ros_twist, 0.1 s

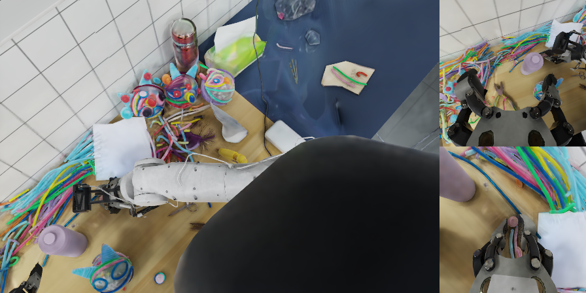R 538 121 26, 46 50 -73, 80 -59 9, 20. L 456 343 236, 77 -23 -59, -28 -96 1, 120. Camera 164 27 1016, 26 -24 -94, -68 -74 0

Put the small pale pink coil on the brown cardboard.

right_twist: {linear: {x: -0.079, y: -0.101, z: 0.095}, angular: {x: 0.00, y: 0.00, z: 0.00}}
right_gripper: {position: 0.000}
left_twist: {linear: {x: 0.000, y: 0.000, z: 0.000}, angular: {x: 0.00, y: 0.00, z: 0.00}}
left_gripper: {position: 0.120}
